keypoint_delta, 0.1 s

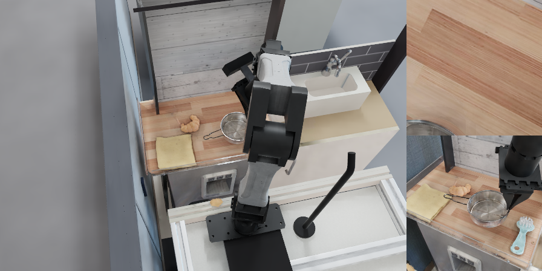R 141 834 564, -28 94 20, 78 10 62, 3. Camera 903, 1 85 52, 100 -1 0

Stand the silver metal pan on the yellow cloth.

R499494497505500502498499497
